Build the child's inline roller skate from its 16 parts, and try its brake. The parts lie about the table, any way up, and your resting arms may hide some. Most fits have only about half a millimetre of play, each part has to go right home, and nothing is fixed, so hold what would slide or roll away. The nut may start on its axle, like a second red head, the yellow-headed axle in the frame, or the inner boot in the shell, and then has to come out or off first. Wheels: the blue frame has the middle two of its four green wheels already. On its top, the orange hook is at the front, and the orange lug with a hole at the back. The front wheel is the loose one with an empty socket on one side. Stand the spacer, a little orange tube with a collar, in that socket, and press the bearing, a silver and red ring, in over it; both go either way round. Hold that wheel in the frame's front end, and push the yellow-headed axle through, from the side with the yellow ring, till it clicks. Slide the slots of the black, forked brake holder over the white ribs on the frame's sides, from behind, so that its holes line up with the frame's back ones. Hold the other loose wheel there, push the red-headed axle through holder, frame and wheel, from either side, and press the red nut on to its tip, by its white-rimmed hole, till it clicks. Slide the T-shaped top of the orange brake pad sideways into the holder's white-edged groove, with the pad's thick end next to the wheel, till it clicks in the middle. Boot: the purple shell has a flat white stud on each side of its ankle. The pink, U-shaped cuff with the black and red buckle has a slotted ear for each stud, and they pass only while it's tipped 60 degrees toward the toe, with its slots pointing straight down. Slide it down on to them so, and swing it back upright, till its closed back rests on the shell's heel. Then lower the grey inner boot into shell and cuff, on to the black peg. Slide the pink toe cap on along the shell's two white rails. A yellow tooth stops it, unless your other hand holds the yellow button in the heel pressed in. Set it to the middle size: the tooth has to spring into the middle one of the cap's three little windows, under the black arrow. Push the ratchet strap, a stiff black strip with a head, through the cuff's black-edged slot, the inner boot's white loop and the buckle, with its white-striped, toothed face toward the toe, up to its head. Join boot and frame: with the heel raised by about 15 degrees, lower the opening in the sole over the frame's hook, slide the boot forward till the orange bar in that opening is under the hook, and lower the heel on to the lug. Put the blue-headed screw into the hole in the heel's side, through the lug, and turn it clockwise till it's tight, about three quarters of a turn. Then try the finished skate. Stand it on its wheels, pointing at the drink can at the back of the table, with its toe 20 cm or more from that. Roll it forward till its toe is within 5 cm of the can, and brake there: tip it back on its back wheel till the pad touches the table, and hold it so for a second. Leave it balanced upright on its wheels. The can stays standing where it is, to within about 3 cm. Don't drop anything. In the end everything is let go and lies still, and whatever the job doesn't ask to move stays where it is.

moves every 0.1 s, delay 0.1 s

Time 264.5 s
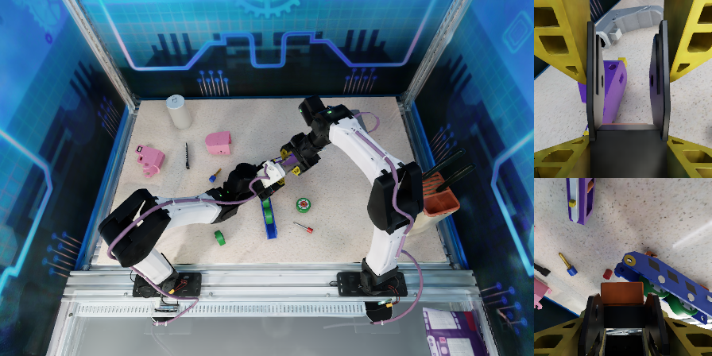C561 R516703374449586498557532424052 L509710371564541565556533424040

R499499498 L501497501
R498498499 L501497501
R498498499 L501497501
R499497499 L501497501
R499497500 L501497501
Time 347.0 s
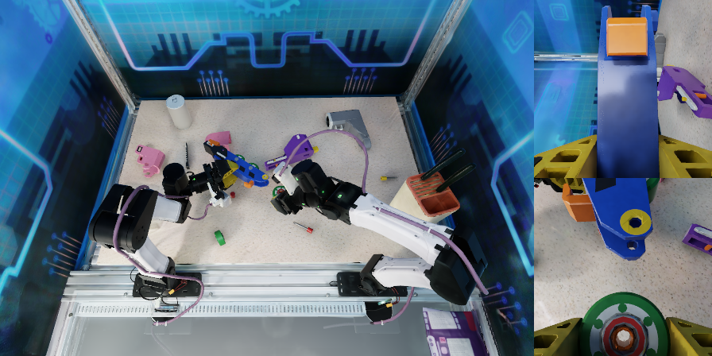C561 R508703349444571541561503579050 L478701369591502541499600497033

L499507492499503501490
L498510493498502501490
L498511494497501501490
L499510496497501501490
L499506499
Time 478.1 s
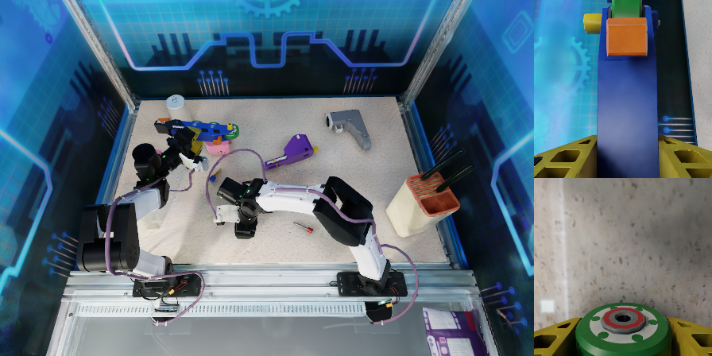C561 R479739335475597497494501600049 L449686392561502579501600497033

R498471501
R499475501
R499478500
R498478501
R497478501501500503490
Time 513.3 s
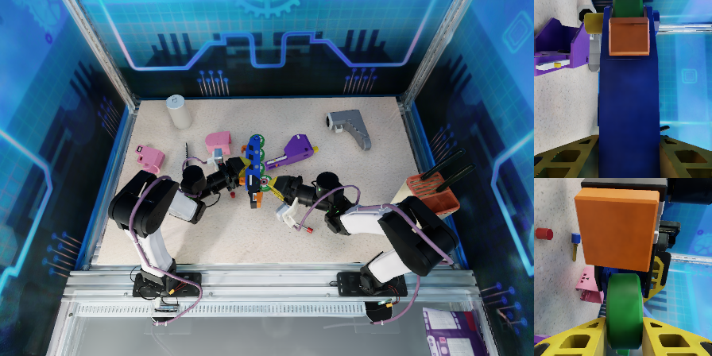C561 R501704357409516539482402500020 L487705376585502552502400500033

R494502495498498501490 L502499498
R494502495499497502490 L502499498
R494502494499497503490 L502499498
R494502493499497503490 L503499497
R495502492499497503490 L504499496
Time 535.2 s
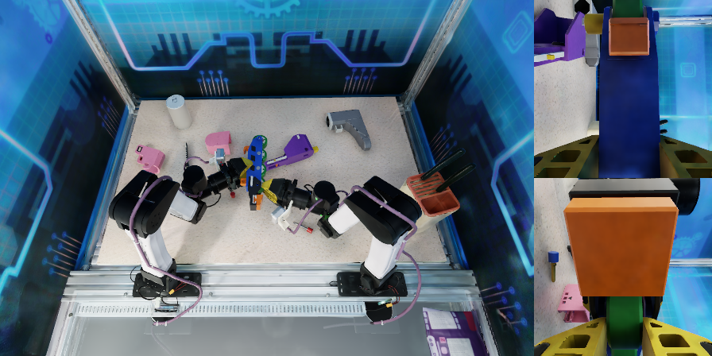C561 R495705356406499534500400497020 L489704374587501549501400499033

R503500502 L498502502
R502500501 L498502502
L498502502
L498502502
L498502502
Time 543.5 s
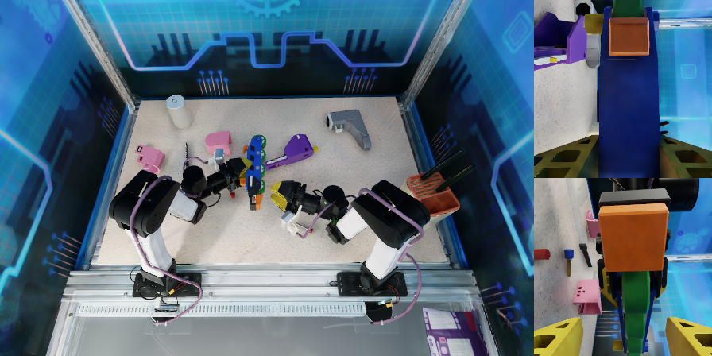C561 R502707353406502535499400502051 L488705375586501550502400499033

R510494494503497502500
R508494495503497502500
R505495495503497502500
R503495495503497502500
R503494496503498502500
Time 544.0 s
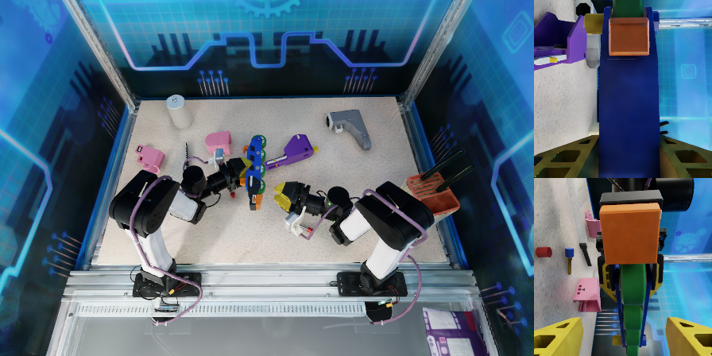C561 R505707352406501534499400501051 L488705375586501550502400499033

R503495497502498502500
R502495497502498502500
R501496497502498501500
R501498498
hold
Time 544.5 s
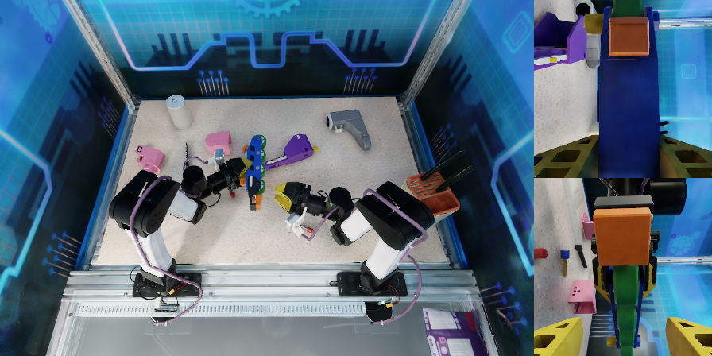C561 R505706351406500533500400500051 L488705375586501550502400499033

hold
hold
hold
R503499498496502500500
R505498497492504500500
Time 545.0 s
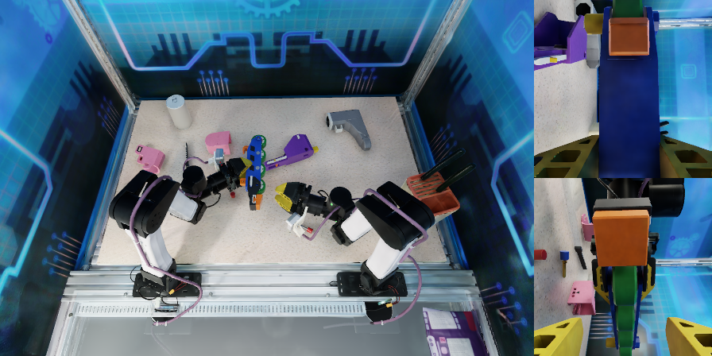C561 R505705351405499532501400499051 L488705375586501550502400499033

R509499496486507500500
R511505497479509499500
R513512498473512497500
R513517498469513496500
R513522498466514496500
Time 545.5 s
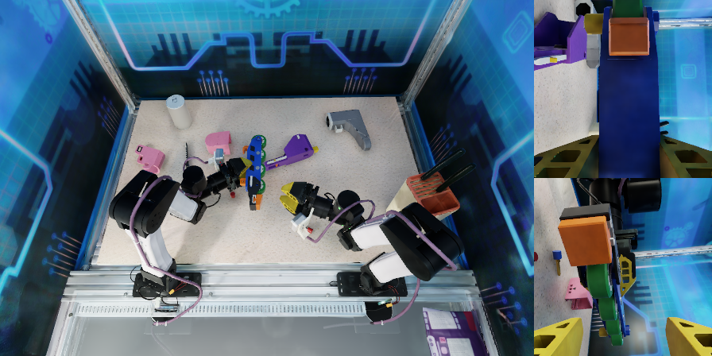C561 R510699348407498538505400507051 L488705375586501550502400499033

R515528498464515495500
R516534498462515494500
R517535497462515493500
R518536497462515493500
R517534496463515493500
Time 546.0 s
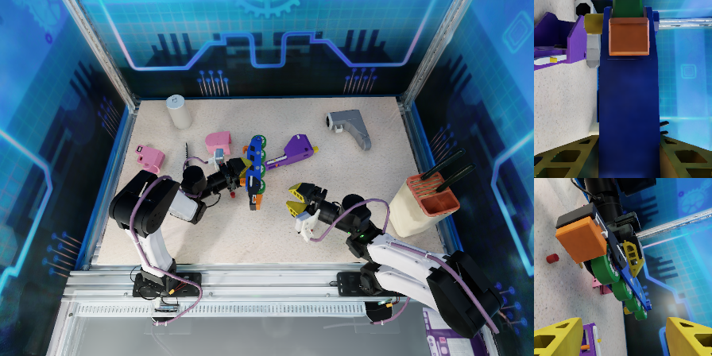C561 R515698344413510548508407535051 L488705375586501550502400499033

R517530496464515494500
R517523496466515495500
R517519496468516496500
R517518495468516496500
R518519494469515497500
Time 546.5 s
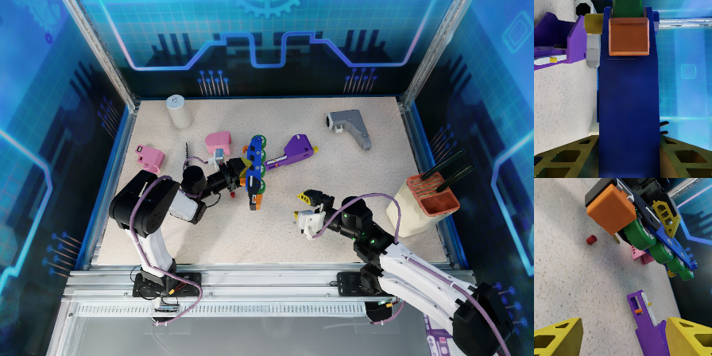C561 R521706341421532552512425565051 L488705375586501550502400499033

R519518493469515497500
R519517492470515497500
R519516492471515497500
R519516492472516497500
R520516492472516497500
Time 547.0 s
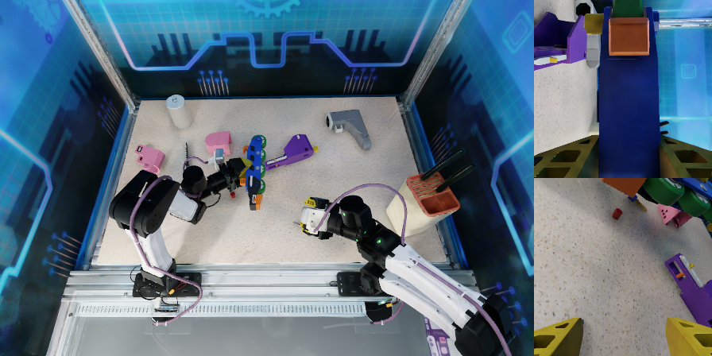C561 R527713337430553548522452585051 L488705375586501550502400499033

R520516491473516498500
R521515492473516498500
R519516491474515498500
R516513490476512499500
R510508490481509500500
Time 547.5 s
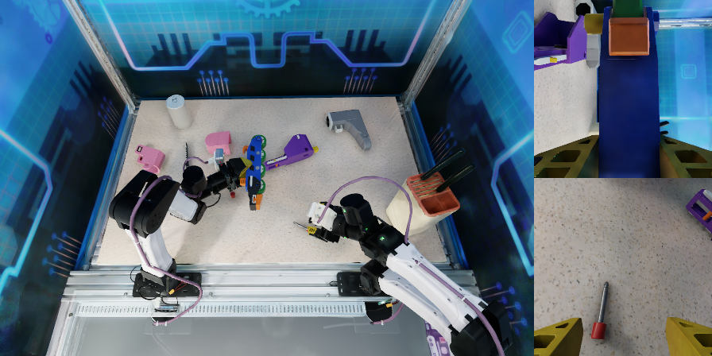C561 R534719335439566544536474589051 L488705375586501550502400499033

R508508490483507500500
R505505491485505500500
R505504493486505500500
R504503494488504500500
R503502494489503500500
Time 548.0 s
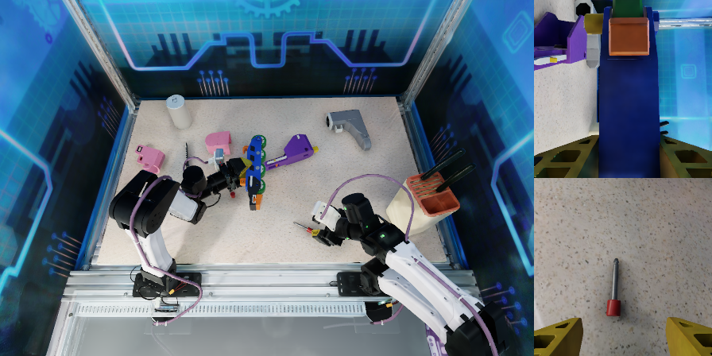C561 R537723333443573538544488589051 L488705375586501550502400499033

R503502494489503500500
R503502494489503500500
R501500495491502500500
R500497496494501500500
R499495497495500500500
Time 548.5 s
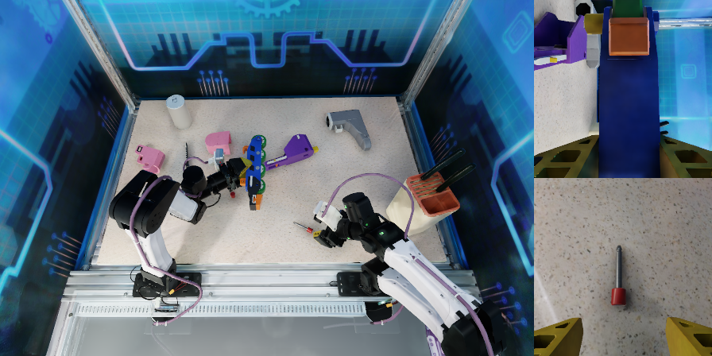C561 R539726332444576534547495588051 L488705375586501550502400499033

R499495497496500500500
R499495498496500500500
R499495498496500500500
R499496498497500500500
R500498498
hold
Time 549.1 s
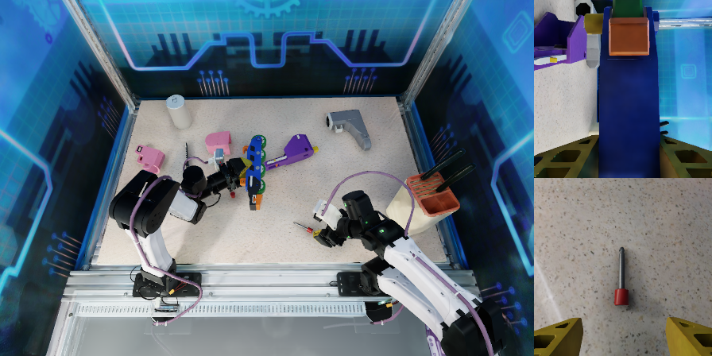C561 R539724331444576532547497588051 L488705375586501550502400499033

hold
hold
hold
hold
R498509502500500500480
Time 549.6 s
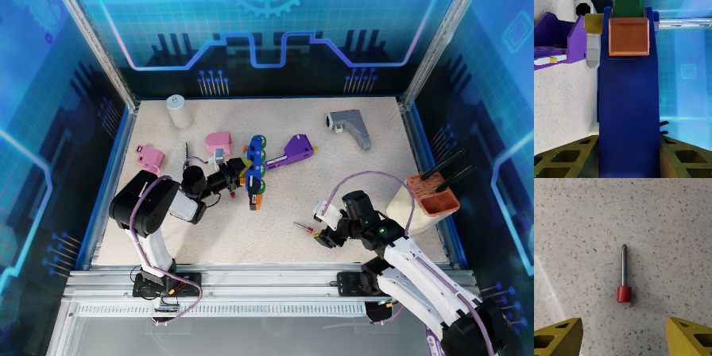C561 R539725331444577531547499588051 L488705375586501550502400499033

R497518503500500500480
R495526504501500500488
R494532504
R496525504
R494520506504501501500
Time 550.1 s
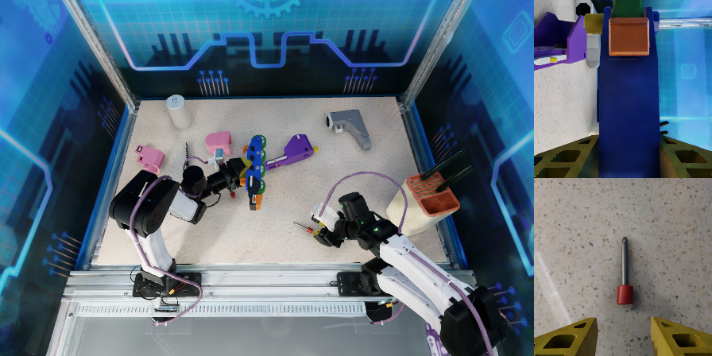C561 R538731331445579528548501588033 L488705375586501550502400499033

R494516508505501501500
R495516506504501501500
R496515507504501500500
R497514506504501499500
R497514505504501499500
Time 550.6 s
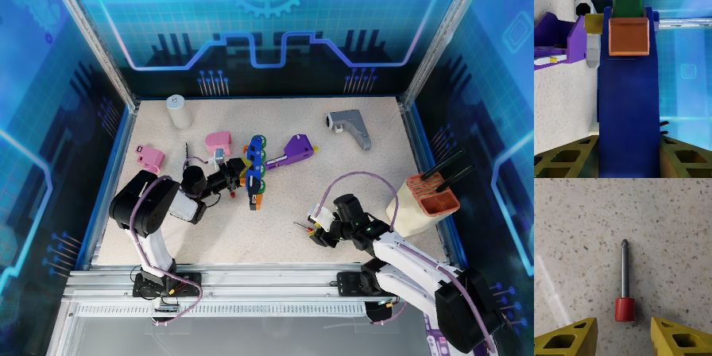C561 R535736333444578528548502588033 L488705375586501550502400499033

R499512503504501499500
R499511503504501499500
R499513503503501498500
R499514502503501498500
R501513501503501498500
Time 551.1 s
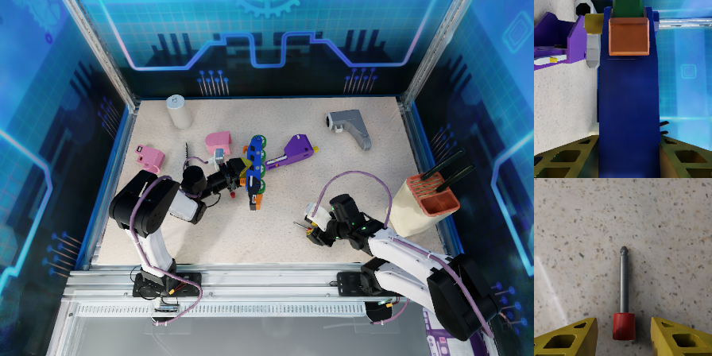C561 R533738334443577528547502588033 L488705375586501550502400499033

R502509501503501499500
R503508501503501498500
R504508499503501498500
R504508498502501498500
R504508498502501498500
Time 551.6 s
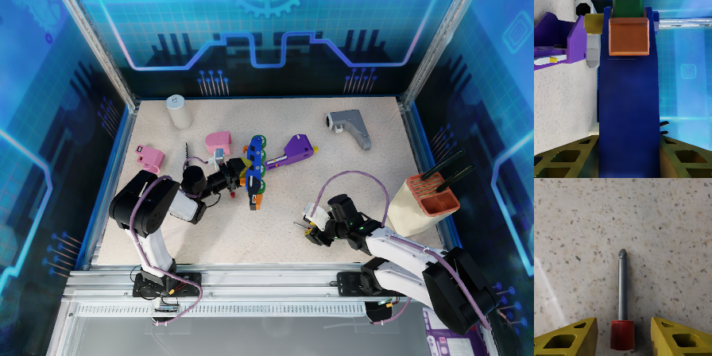C561 R533739335443577529547502588033 L488705375586501550502400499033

R503506499
R502503500
hold
hold
hold
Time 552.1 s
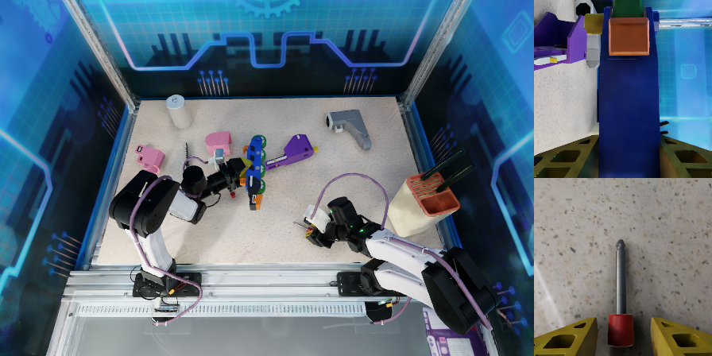C561 R534741334445577531548499588032 L488705375586501550502400499033

hold
hold
R500500500500500500473
R500500500500500500473
R500495500500500500487
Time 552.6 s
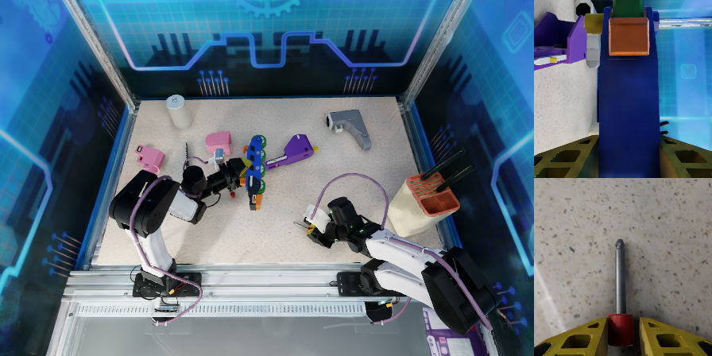C561 R534741334445577531548499588017 L488705375586501550502400499033

R500490500500500500492
R500485499500500500492
R500482499499500499492
R499480501
R499479502
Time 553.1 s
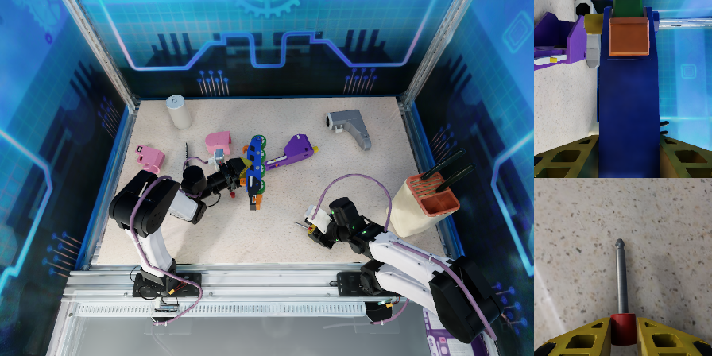C561 R534738334444577532548498588015 L488705375586501550502400499033

R500484502
R500490501
R500493501
R499492502
R498491503
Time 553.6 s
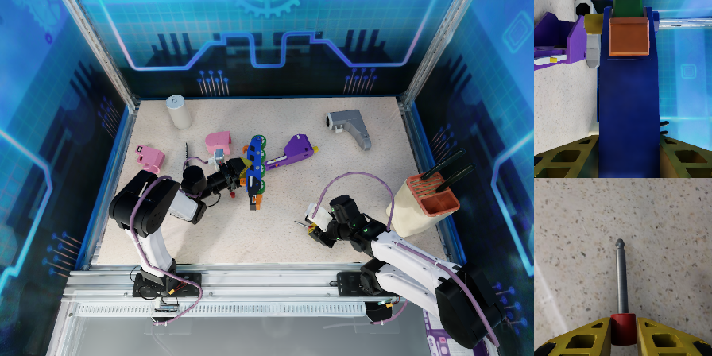C561 R534736333445578531548499588015 L488705375586501550502400499033

R498491504
R498491504
R499495502
hold
hold
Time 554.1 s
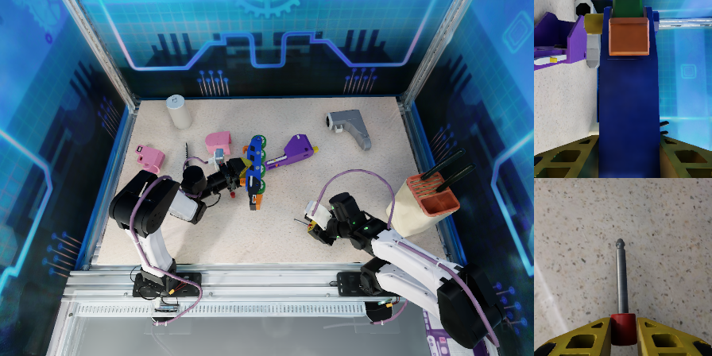C561 R534734334445578531548499588015 L488705375586501550502400499033

hold
hold
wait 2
R497491502497503501490
R495483503493507501490
R491475505488511501490
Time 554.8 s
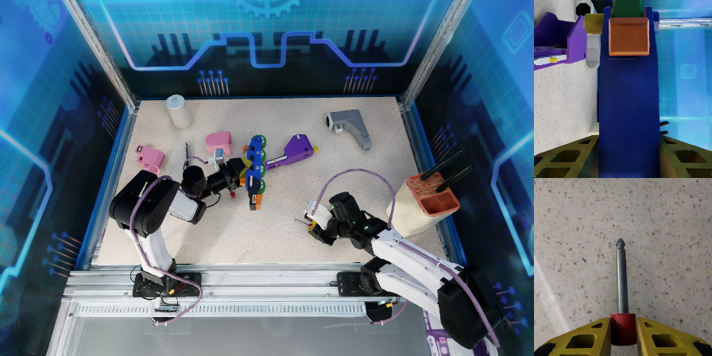C561 R533732334445578531549500587015 L488705375586501550502400499033

R490474503484514500490
R492478501479516499490
R494481499476518498490
R494482499474520498490
R493483498474520498490
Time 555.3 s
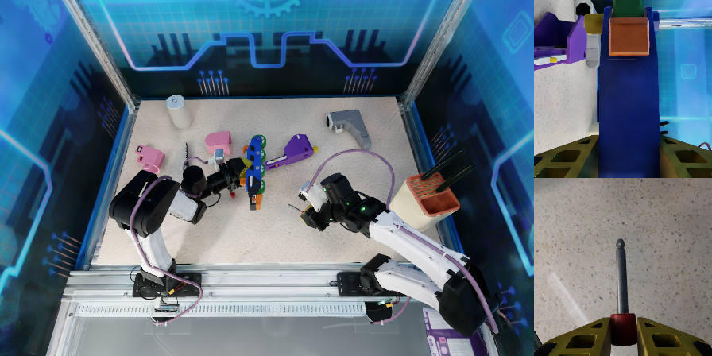C561 R527716339447580528562515577015 L488705375586501550502400499033

R493484497473520498490
R494485497473520498490
R493486497473520498490
R492486495473520499490
R490487494472519500490
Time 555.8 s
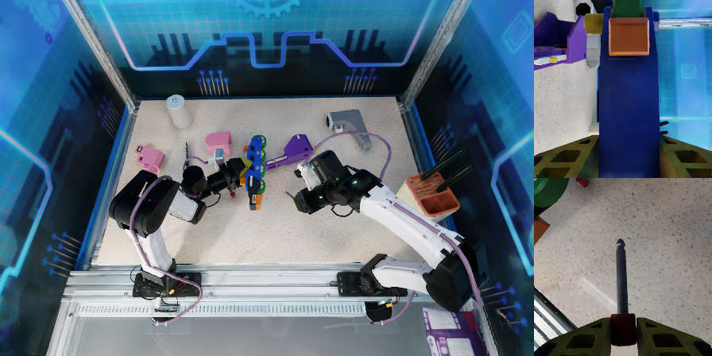C561 R522704343451585520578533553015 L488705375586501550502400499033

R489487493472519500490
R488488493471519500490
R489489493471519500490
R488491493471518500490
R488492492470518500490
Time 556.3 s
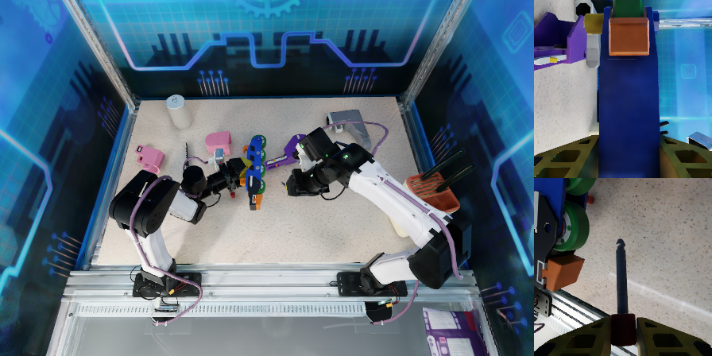C561 R516694346452587510587545522015 L488705375586501550502400499033

R488492493470519500490
R489493494470519500490
R489494494470519501490
R489495494470519501490
R489496495470519500490
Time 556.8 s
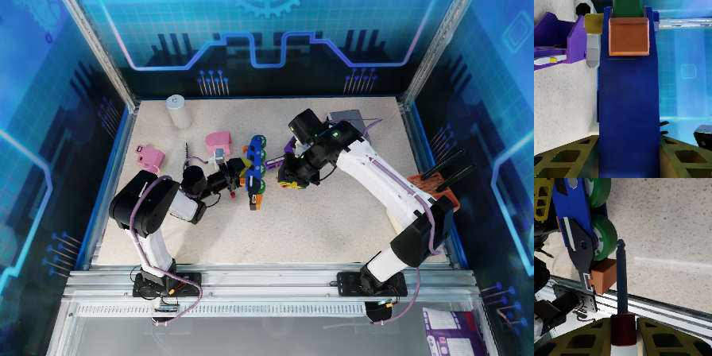C561 R510686348450587498586550490015 L488705375586501550502400499033

R489496497470520500490
R488497498470520500490
R488498497469520500490
R488499498469520500490
R488500498469520500490
